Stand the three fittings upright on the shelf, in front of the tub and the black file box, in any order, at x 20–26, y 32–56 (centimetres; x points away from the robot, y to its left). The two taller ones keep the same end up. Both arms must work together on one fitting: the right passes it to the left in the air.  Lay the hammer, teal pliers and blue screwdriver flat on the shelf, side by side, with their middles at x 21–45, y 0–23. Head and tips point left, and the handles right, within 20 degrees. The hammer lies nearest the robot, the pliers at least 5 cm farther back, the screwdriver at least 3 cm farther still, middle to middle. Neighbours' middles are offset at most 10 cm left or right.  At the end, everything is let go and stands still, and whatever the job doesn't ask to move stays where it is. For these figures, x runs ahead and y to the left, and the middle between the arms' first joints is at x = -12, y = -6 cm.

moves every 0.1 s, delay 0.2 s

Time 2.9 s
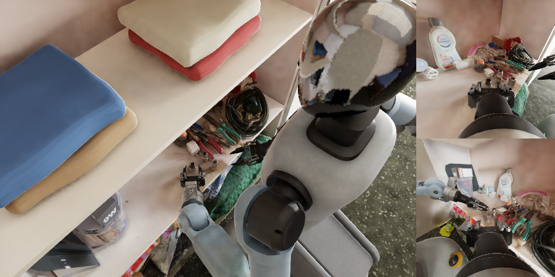C557 R525765398411545494493500600048e675694393 L487776398494545589600500507049e542725258

hold
hold
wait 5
L500500500499500500460
L500500500499500500460
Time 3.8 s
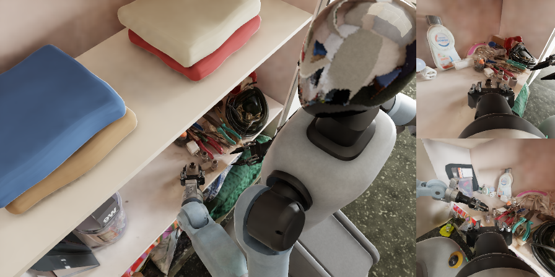C557 R525765398411545494493500600048e675694393 L487777399494545589600500506049e540725258

L500498501500500501461
L499498501500500501479
L500499501500500500479
L500500500500500500479
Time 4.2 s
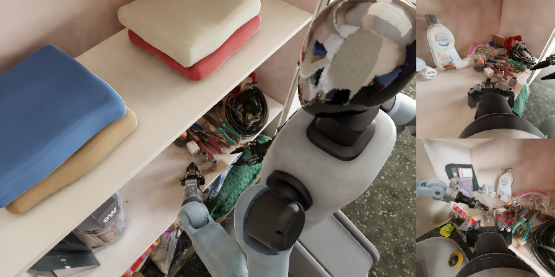C557 R525765398411545494493500600048e675694393 L487778399494546589600500507022e540725258

L500489499
L500480497
L492471484501497500490
L485469472501494500490
L474481457500490501490
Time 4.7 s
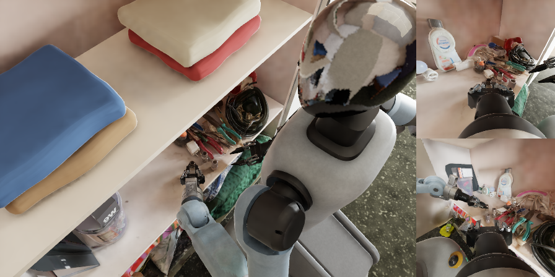C557 R525765398411545494493500600048e675694393 L486773398494546589600500507022e541724256

L467493450500488501490e517480473
L464503445499487500490e517479475
L464503444499487500490
L464502444499487500490
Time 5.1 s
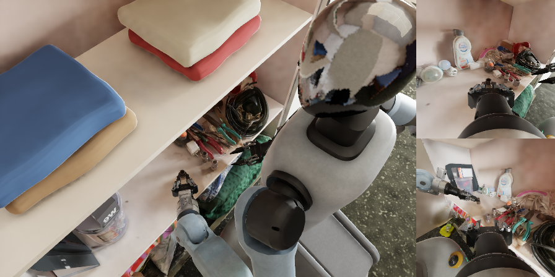C557 R525765398411545494493500600048e675694393 L476766381481545587598500521022e547717247

L464503444499487500490
L464502445499487500490
L464504444499486500490
L463504443500486500490
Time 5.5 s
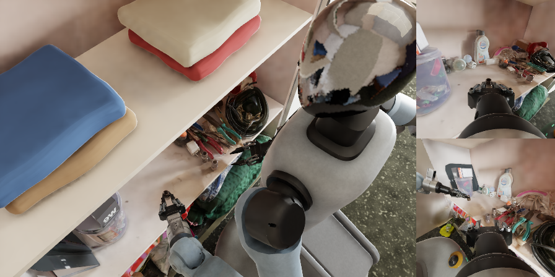C557 R525765398411545494493500600048e675694393 L462766360466545583593500538022e554711241

L464505443500486500490
L464505443499487500490
L465504443499487500490
R492505500 L463504443499486500490
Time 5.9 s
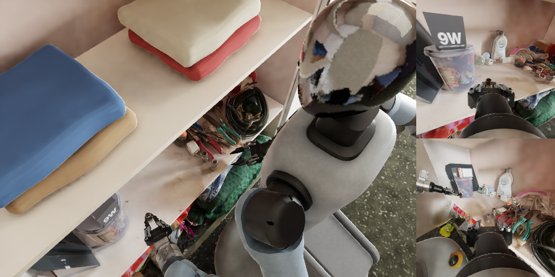C557 R525765398411545494493500600048e674694393 L447767338452545575584500554022e559707239

R485509501 L462505444499486499490
R476514501 L459506448500487500490e491502498
R470518502 L455506451500488500490e485505499
R470518501 L459513460499490500490
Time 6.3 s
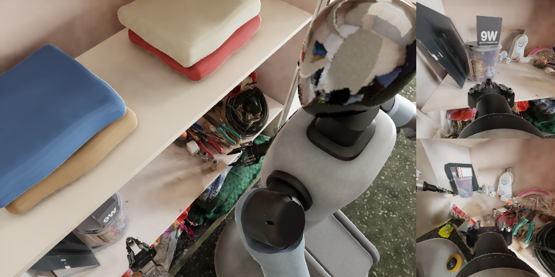C557 R521767398411545494493500600048e671699392 L433768317439545565573500569022e560707239

R473516501 L463517468499492500490
R480513500 L479520482500495500490
R484509500 L490520491
R492506500 L499514498
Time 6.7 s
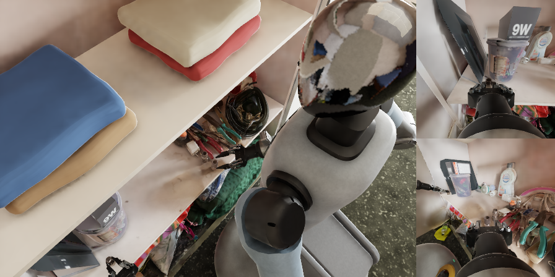C557 R509773398411544494493500600048e662709391 L418773303431545557564501577022e554710240

R497502500 L500507498
hold
hold
hold
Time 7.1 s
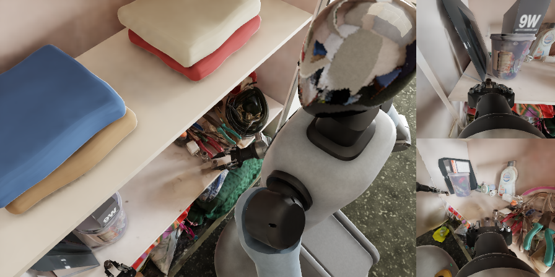C557 R506775398411545494493500600048e659712391 L417777302431545556563500578022e552712241

hold
R501500500500500499460 L500500500500500500521
R501500500500500499460 L500500500500500500521
R500499500500500500463 L500500500500500500519
R500500500500500500475 L500500500500500500507
R500500500500500500475
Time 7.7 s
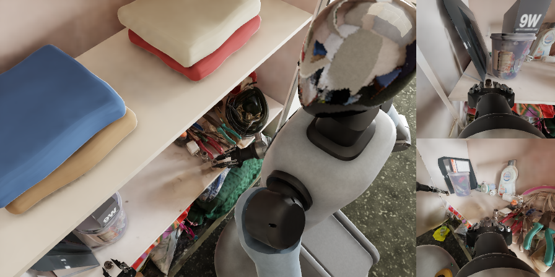C557 R506775398411545494493500600026e659712391 L416777302431545556563500578038e552712241

R500500500500500500475
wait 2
R500490500 L507496494
R499479499 L514492489
R496462498 L526484486500502500500
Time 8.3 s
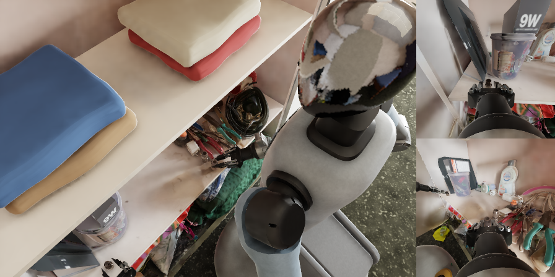C557 R507775398411546494493500600027e659712391 L417777302431545556563501578041e553711241

R495453497 L535479486500504500500
R479461483500491502490 L540481509500512500500
R464475470500483501490 L541485533500519500500
R453491464501478501490 L538487547500523500500
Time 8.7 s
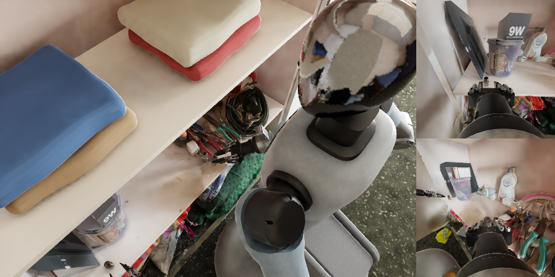C557 R505762396412546491491501600027e659711394 L428771298434545560567500574041e560705237

R449500462501477501490e438531527 L537489549499523500500
R452507464500478500490e435527523 L537490550499523500500
R455506467500480500490 L538490550500524500500
R466506477501485500490 L538490550500524500505
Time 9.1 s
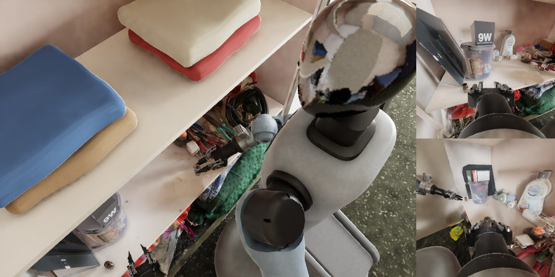C557 R488759380418545465461500592027e641721404 L443766315455546577586500551041e557699231

R475504483500489500490 L537489550500523500505
R488503492500495500490 L537489551501523500500
R495501498 L537489550501524500500
L535490546500522500500
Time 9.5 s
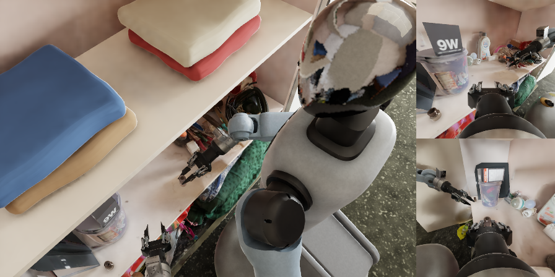C557 R476761371427546450444500583027e623725410 L458762335482546587598500520045e545698227

L532490543500520500500
L524492532500515500500
L516494523500510501500e481509508
L508498511500505500500e493506505
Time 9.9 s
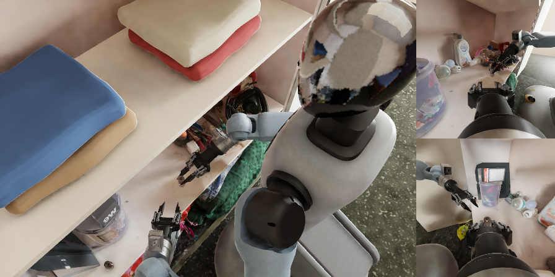C557 R475761371427546449443500582027e621726411 L471759352508546589600500491046e531700228

L504498505
hold
hold
hold
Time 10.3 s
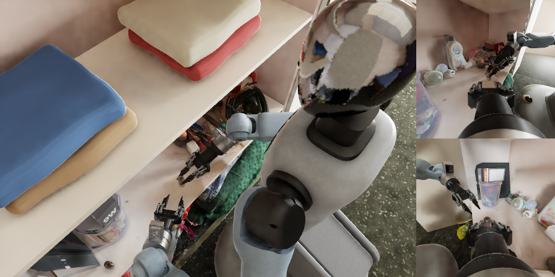C557 R475761371427545449443500582027e621726411 L474758356514546588599500484046e527702230

L502504508
L504508515
L505512525
L507515531
L507514532
L506513530
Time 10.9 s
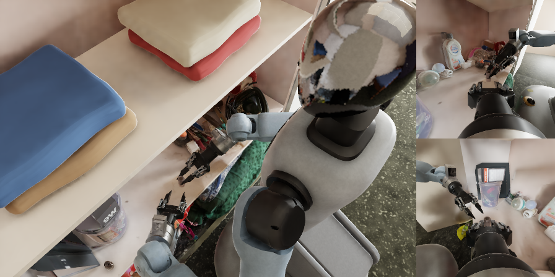C557 R475761371427545449443500582027e621726410 L476762363514546588599500484046e526706233

L503511523
L502508517
L500505508500500501460
L500501503500500501460
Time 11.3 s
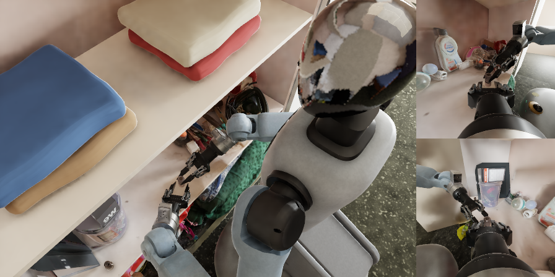C557 R475761371427545449443500582027e621726410 L478766374514546588599500484046e524712239

L499500500500500500464
L499500500500500500474
L499500500500500500474
L500500500500500500474
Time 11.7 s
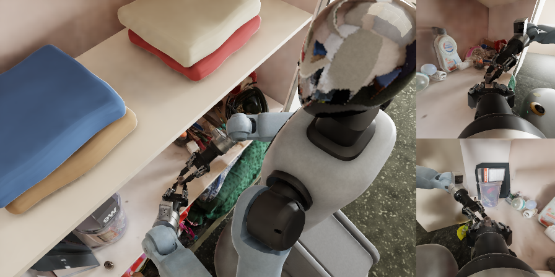C557 R475761371427545449443500582027e621726410 L478767375514546588599500484027e524713241

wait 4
R500500500500500500523
R500499500500500500523
R501499500500500500520
R502500498500499500507
R510497503 L498498501
R517492509 L498498501
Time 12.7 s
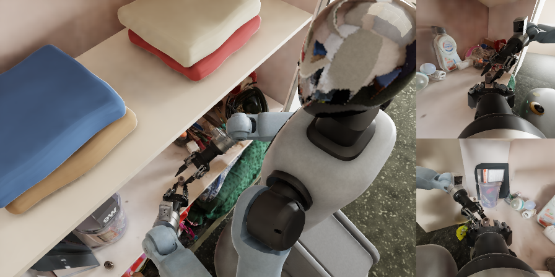C557 R475760371426545450444499583047e622725411 L478768375514546588599500484027e524713240

R527487523499504498500 L493499493500496500490
R531482534498508497500 L490500485500492500490
R524487540496514494500 L482502472500486500490
R515493540494518491500 L477502464500482499490
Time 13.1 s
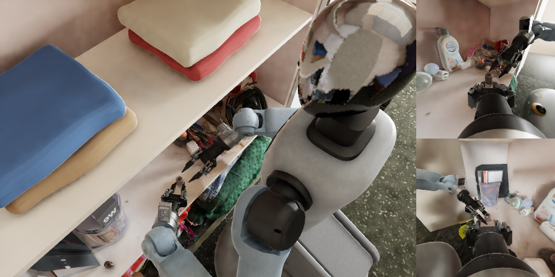C557 R483757376426546451445503584048e629723412 L476767373511546588599500488027e526712239

R512497538494520490500 L472503456500479499490
R512497539494521491500 L470502454500477500490
R512496538495522492500 L469503452499476500490
R513498539496522492500 L470502452500477499490
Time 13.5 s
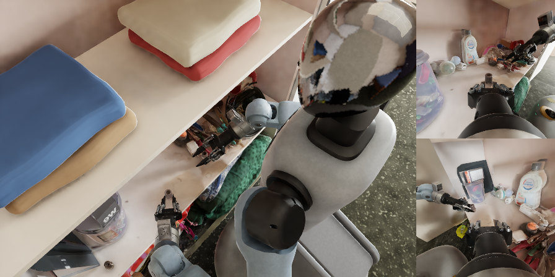C557 R490755392422553466469516594048e639720409 L465767359487545588599501515027e539708235

R517499539499522493500 L469502452500477499490
R520501539502522493500 L468503452500476500490
R521500533502522495500e517490496 L467504452500477500490e532501514
R522501535504522496500e515497485 L465505451500477499490
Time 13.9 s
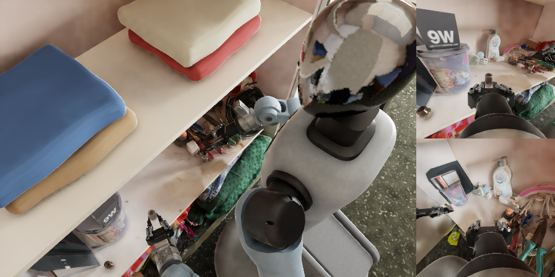C557 R496755408421560489504523597048e646715410 L451768339458545579588501547027e555705236

R523501534506522497496 L460510452500480499490
R523500533508523498500 L458515456500483499490
R524501532508523498495e507503479 L461522465499488500490e484511504
R524502531507522498500e503502486 L469526474500492500490e479510501
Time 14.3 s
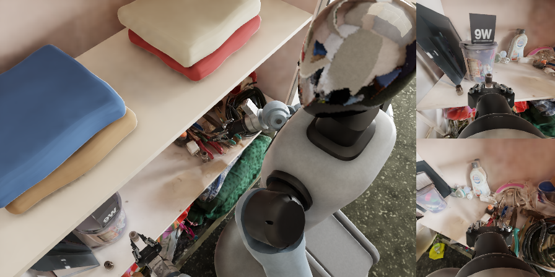C557 R505757422426565518536515592047e651714405 L436770321437545563571500571027e563707241

R523502530507520498500 L484527486499496499490
R521502527507519498500 L495525494
R516502521505515499500e495505495 L501515500
R511502514503510499500e496501506 L501507500
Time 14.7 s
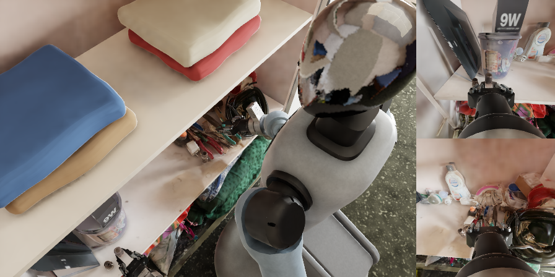C557 R515757435438563547562504578043e652717397 L425778312430545556563501578027e557711242

R506500510503505499500 L502503500e497497495
R502500504 L502502501e497497495
R501500502 L502503500
R501499503 L502503500
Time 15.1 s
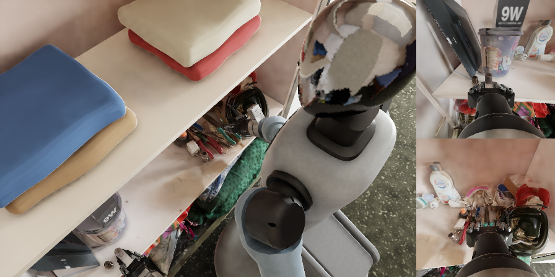C557 R518758439445561556571500570043e651718395 L425780312430545556562501578027e556711242

R501499503 L502502500
R501499503
R500499503
R500499502
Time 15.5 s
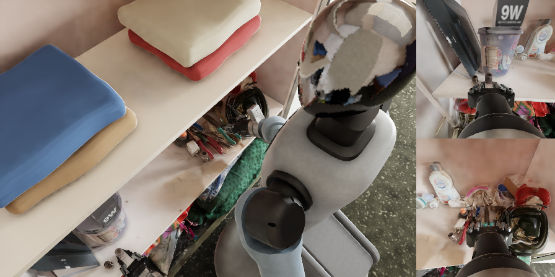C557 R518758439445561557572500570043e650718395 L425781312430546556563501578027e556711242

hold
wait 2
L500500500500500500516
L500499500500500500516
L500499499500500500514
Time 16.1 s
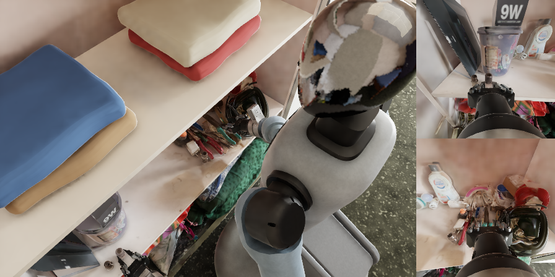C557 R518758440445561557572500570043e650718395 L425781312431546556563500578027e556711242

L500499499500500500505
L506495494
L513491489
L528485487500502500500e520475484
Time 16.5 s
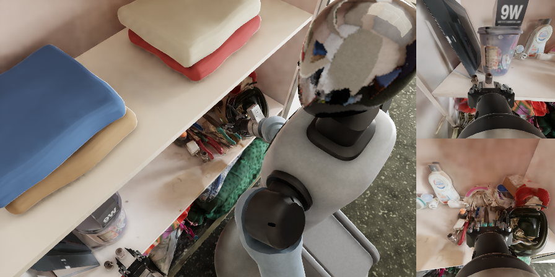C557 R518758440445561557572500570043e650718395 L426781311431546556563500578041e557710241

L539480489501504500500e526466481
L543485513500508500500
L542491537500512500500
L541494554501514499500
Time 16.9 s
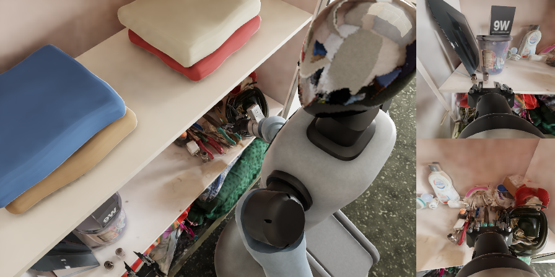C557 R518758440445561557572500570043e650718395 L437775308433545558566501575041e563702236

L540495553500514499500
L539494554500514500500
L539494554501514500500
L539495555501514500500
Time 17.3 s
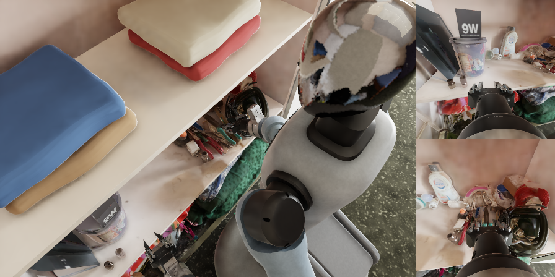C557 R518758440445561557572500570043e650718395 L452773327445546569578501562041e565699234

L538495554500514500500
L539494554501514500505
L538493554501514500505
L539494554501514499500
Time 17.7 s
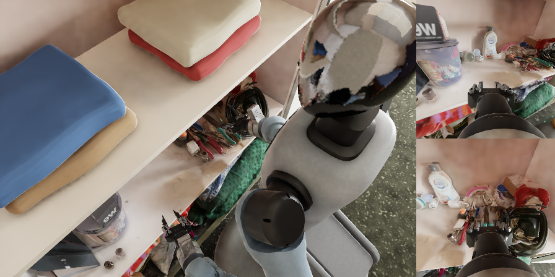C557 R518758440445561557572500570043e650718395 L468771348459546579589501546042e562701234

L538493555501514500500
L538493554501514500500
L539493554501514500500
L536493550501513500500
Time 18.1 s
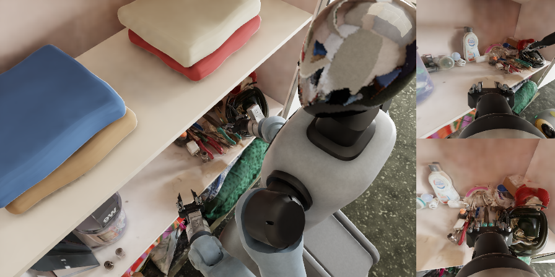C557 R518758440445561557572500570043e650718395 L483770369475546585596500528045e555707237

L534494547501513500500
L524495535500509500500
L517497525500506500500
L509499513500503500500
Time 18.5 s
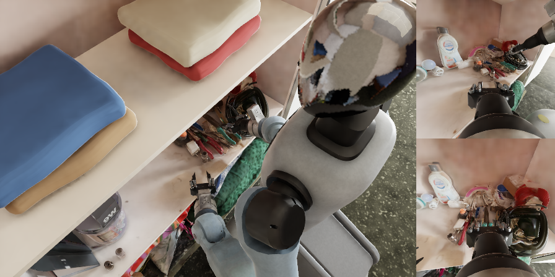C557 R518758440445561557572500570043e650718395 L496768387490546588599500511045e548714243

L503500505
hold
hold
hold
